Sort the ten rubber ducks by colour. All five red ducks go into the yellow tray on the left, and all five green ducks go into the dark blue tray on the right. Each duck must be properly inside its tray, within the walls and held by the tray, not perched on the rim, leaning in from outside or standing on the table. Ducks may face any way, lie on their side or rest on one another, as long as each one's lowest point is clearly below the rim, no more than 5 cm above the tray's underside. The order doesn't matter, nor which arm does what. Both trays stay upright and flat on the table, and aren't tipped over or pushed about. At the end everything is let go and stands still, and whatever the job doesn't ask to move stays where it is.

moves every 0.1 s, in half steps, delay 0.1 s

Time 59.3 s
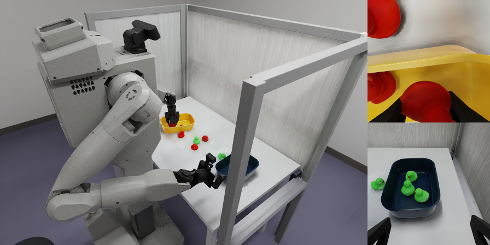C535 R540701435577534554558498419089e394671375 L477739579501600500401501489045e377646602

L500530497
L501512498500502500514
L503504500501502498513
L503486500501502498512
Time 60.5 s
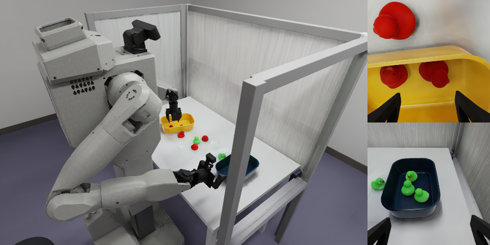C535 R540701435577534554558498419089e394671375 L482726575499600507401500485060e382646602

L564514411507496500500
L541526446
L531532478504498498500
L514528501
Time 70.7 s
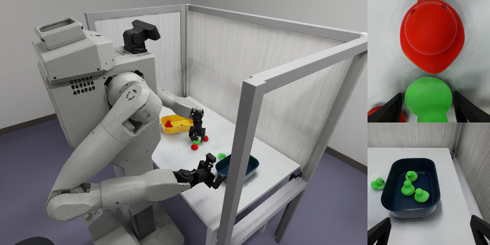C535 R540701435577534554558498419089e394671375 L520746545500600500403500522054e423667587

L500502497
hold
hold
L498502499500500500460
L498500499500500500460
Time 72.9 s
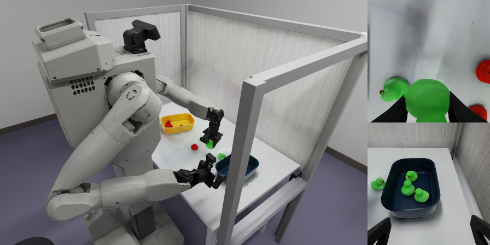C535 R540701435577534554558498419089e394671375 L539722503491600498424495565042e459658572

L574492353500546507490e619470376
L578490347501548506490e615472358
L574506353501546506490e601480353
L567522359503544507490e587490346
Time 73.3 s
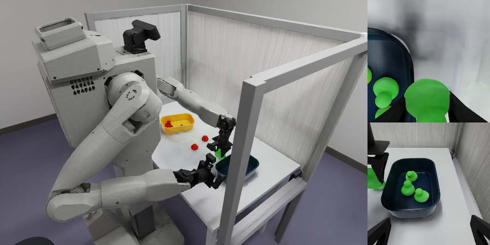C535 R540701435577534554558498419089e394671375 L549722485488599500440493579042e474656556

L549540385503536507490e561502364
L535550407501528506490e539514385
L519542440500516503490e517518421
L501532468
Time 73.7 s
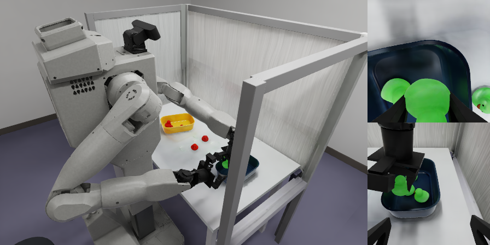C535 R540701435577534554558498419089e394671375 L557728469485599504456490589042e483656538

L496514499
L502504514
L503500512
L504498508
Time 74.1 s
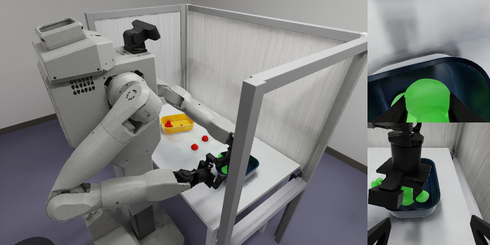C535 R540701435577534554558498419089e394671375 L555731465484599503458490590042e483658533

L503498507
L504498508
L504498508
L504498505
L502498504
hold
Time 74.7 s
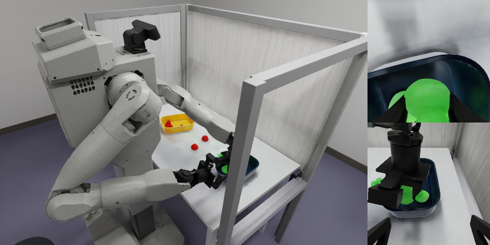C535 R540701435577534554558498419089e394671375 L556731466484599504457490590042e483658534

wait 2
L501518506
L500538510
L497554508
L487564501e477542474
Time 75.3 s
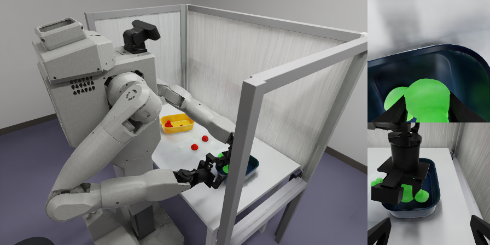C535 R540701435577534554558498419089e394671375 L558734469486599504456490589042e483659533

L486552492e476544472
L483538483
L487518483499502502515
L497504488500502500515
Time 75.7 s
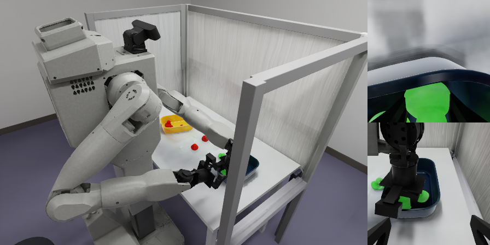C535 R540701435577534554558498419089e394671375 L555743470484599504456489589042e480664531

L501482488498500499514
L501468488e497502500
L506434502498490499500e500492520
L508414513498480499500
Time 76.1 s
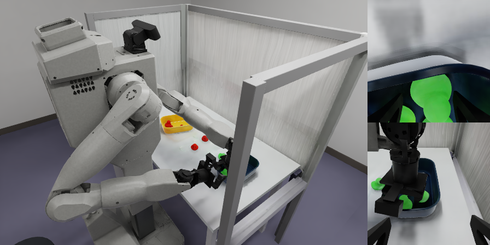C535 R540701435577534554558498419089e394671375 L556739468485599504455490589056e480664532

L504424540498464499505
L507438559497450498505
L499472580497436498500e478482585
L493496591497426498500e466488591
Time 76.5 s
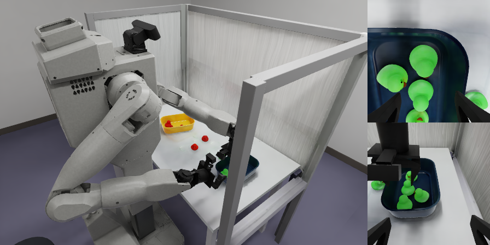C535 R540701435577534554558498419089e394671375 L558724475487599497432493573060e478662541

L495504603498420496500
L498500602496420495500
L490508586496426495500
L483516574497432498500
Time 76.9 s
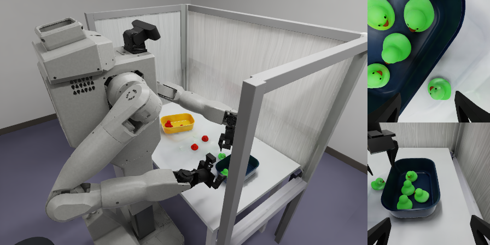C535 R540701435577534554558498419089e394671375 L559722494495599490403498526060e470662556

L483526557498444499500e456516537
L487534545498454499500e464516526
L491540530500470500500
L494548518498478499500
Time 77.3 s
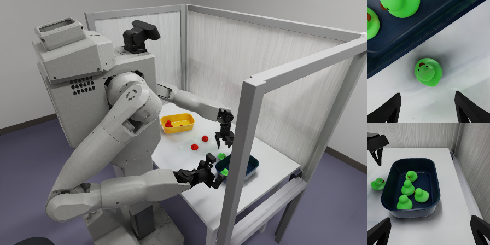C535 R540701435577534554558498419089e394671375 L558726506501599489401500489060e462665563

L492544501499488502500
L490536493
L494518491
L497506490
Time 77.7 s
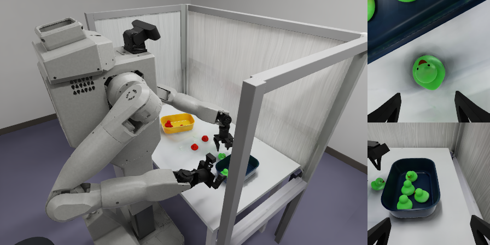C535 R540701435577534554558498419089e394671375 L557733508502599489402500481060e459668562

L498500489
L498500489
L500500490
L501500491
L499502494
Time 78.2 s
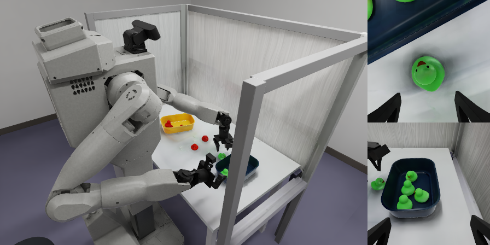C535 R540701435577534554558498419089e394671375 L557733508502599489402500481060e459668562

hold
hold
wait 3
L501518498
L502536494498500499500
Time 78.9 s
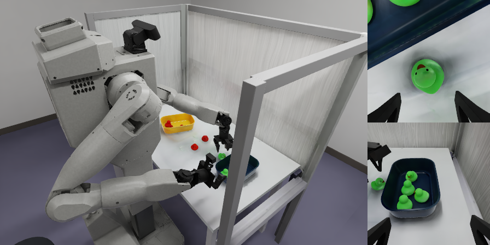C535 R540701435577534554558498419089e394671375 L557733507502599489402500481060e459669561

L500554490
L497562488
L498548489
L497530490
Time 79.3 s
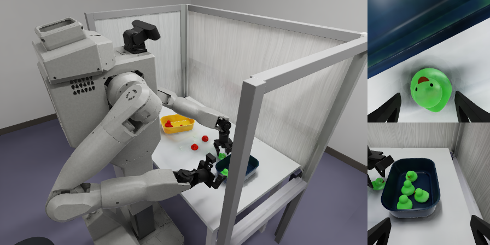C535 R540701435577534554558498419089e394671375 L558743507503599488402501480060e458672558

L501510496
L502502497
L502498497501502498492
L502498497501502498492
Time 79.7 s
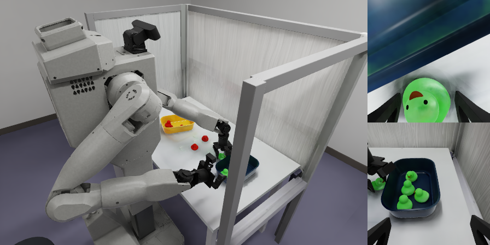C535 R540701435577534554558498419089e394671375 L557746506502599488402500481059e458673556

L501498498500500500495
hold
hold
hold
L500500500500500500460
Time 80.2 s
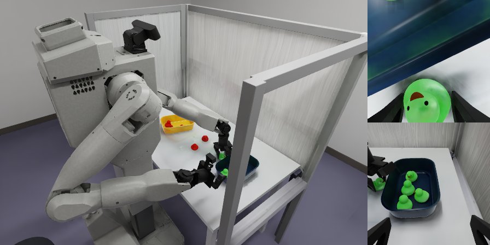C535 R540701435577534554558498419089e394671375 L557746506502599488402500481052e458673556

L500500500500500500460
L500500500500500500468
L500500500500500500468
L500500500500500500468
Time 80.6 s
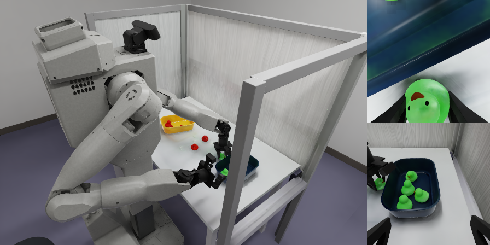C535 R540701435577534554558498419089e394671375 L557746506502599488402500481042e458673556

L502484501
L500468503
L500430507
L501396516
L510390520500496497490e505468534
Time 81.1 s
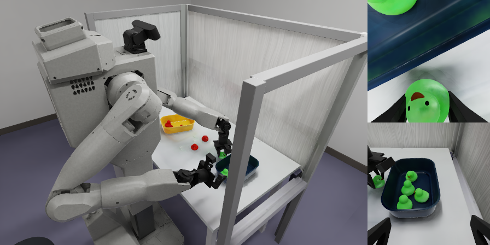C535 R540701435577534554558498419089e394671375 L556738504501599487402499482042e459671558

L519400514500494497490e510472524
L533440475494484495490
L545470441488474496490
L565492404479466495490
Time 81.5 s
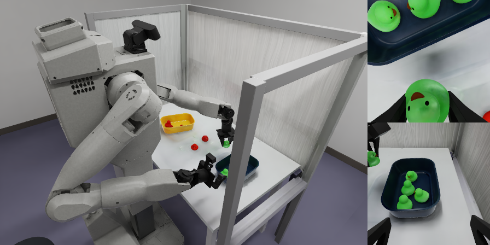C535 R540701435577534554558498419089e394671375 L562720505506599485404502473042e462667560

L574502381476462492490
L568526382477464494490
L558542389479470495490e512552363
L540554418485478497490e503542386
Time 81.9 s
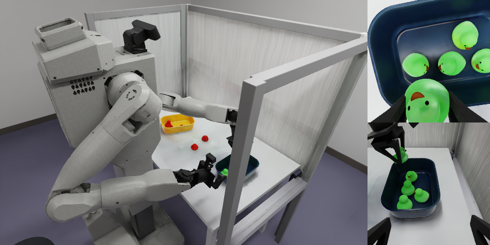C535 R540701435577534554558498419089e394671375 L577720486518595474414502450042e467674541

L525562439491486499490
L506548465496494502490
L502530487
L502514501
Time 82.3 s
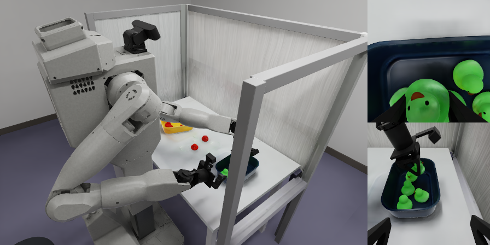C535 R540701435577534554558498419089e394671375 L582729476521593471419500442042e468679526

L504502505
hold
hold
L506520495
L513538489
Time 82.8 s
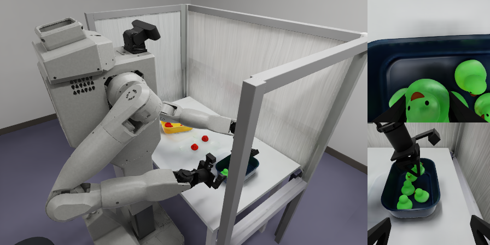C535 R540701435577534554558498419089e394671375 L582731476521593471419500442042e468679525

L512554484
L505560479
L500548483
L498532489
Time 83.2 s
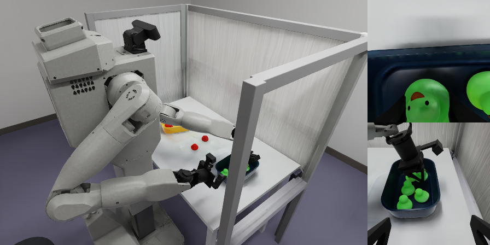C535 R540701435577534554558498419089e394671375 L585740474522593472419501442042e469679519

L501514496499500502515
L502502497500500500515
L499484502500500500514
L494472508e498496533
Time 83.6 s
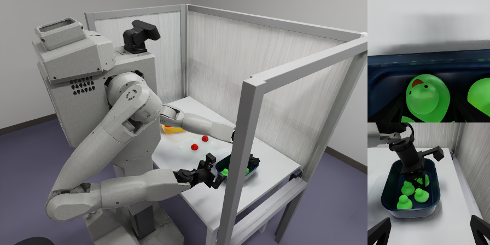C535 R540701435577534554558498419089e394671375 L585742473521594471419500442054e469679518

L473442530502506501500e488498575
L454420560506512502500
L431424596513518502505
L414444616518524503505
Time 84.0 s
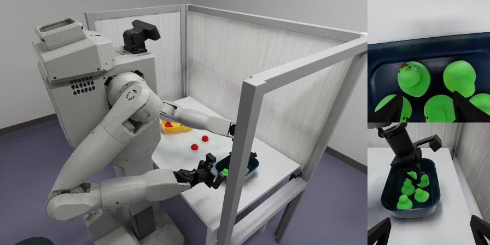C535 R540701435577534554558498419089e394671375 L578730475517594470415499448057e467678530

L394470616518530506500e443484641
L384486616518534506500e433484634
L378496614520536507500e426482627
L374502613520538507500e423476624
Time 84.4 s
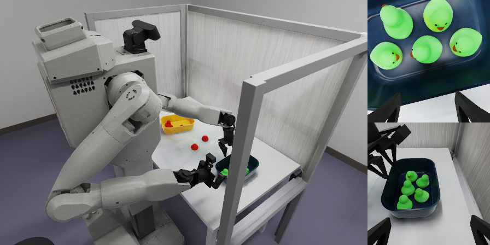C535 R540701435577534554558498419089e394671375 L561725491509597476407500464060e458676552

L377498616521536505500e419470622
L378496617520536502500e416462617
L380498615522536501500e412458612
L375500615522536501500e407452608
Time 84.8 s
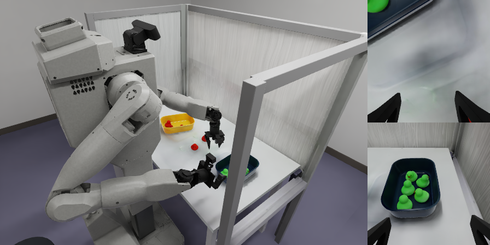C535 R540701435577534554558498419089e394671375 L541725507503599485401501486060e446671570

L383510608519534501500e409454595
L390518601519532501500e410458583
L417532581514524501500e427472556
L443540558510514500500
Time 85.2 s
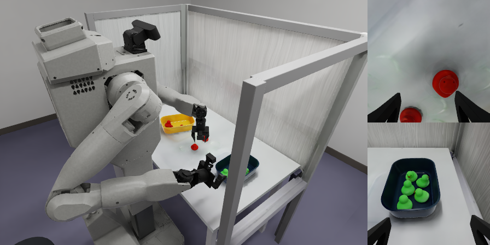C535 R540701435577534554558498419089e394671375 L520728523499600496400500508060e432665585

L477532528504506498500
L490522510
L493512503
L496506502
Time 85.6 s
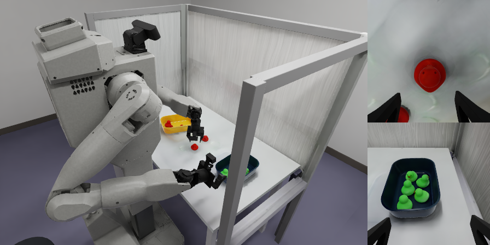C535 R540701435577534554558498419089e394671375 L516733528500600499401500513060e426664588

L498502503
hold
L498502503
L499502502
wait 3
L498520503503500500500
L495540506
L493558503
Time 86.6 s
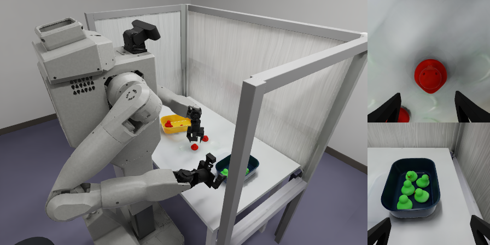C535 R540701435577534554558498419089e394671375 L516734529501600500401501513060e425665588

L494564495
L497546493
L500528490
L504512495
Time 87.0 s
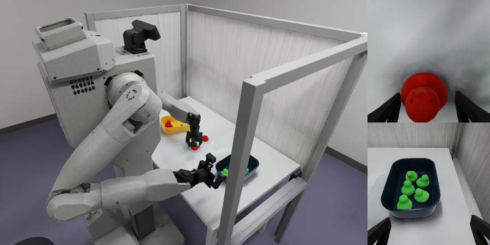C535 R540701435577534554558498419089e394671375 L514745530500600501401500512060e424668586

L505504494
L505500496500500500492
L504498495500500500492
L504498495500500500495
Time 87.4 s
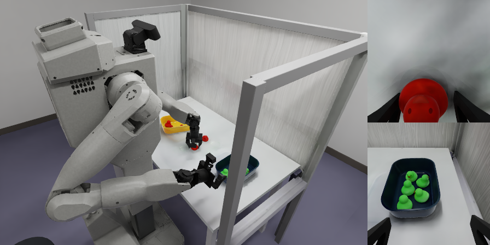C535 R540701435577534554558498419089e394671375 L514746530500600501401500513055e424668585

L502498497
hold
hold
L500498500500500500460
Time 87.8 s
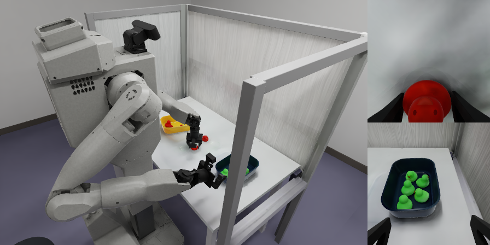C535 R540701435577534554558498419089e394671375 L515746529500600500401500513052e425669585

L500500500500500500460
L500500500500500500465
L500500500500500500465
L500500500500500500465
